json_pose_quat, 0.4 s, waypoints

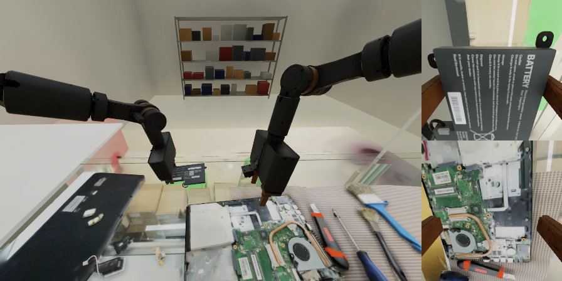R 470 -127 153, -17 12 -98, 99 -1 -17, 72. L 614 151 65, 13 -10 -99, 99 7 12, 68. Base. Camera 224 0 485, 82 0 -57, 0 -100 -1
{"right": {"position": [0.470, -0.127, 0.153], "rotation": [0.101, -0.709, -0.697, 0.019], "gripper": 0.072}, "left": {"position": [0.614, 0.151, 0.065], "rotation": [0.080, 0.681, 0.728, 0.008], "gripper": 0.068}, "base": [0.000, 0.000, 0.000]}

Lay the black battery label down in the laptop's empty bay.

{"right": {"position": [0.494, -0.132, 0.190], "rotation": [0.263, -0.759, -0.595, 0.039]}, "left": {"position": [0.601, 0.114, 0.121], "rotation": [0.248, 0.743, 0.621, 0.031], "gripper": 0.052}}
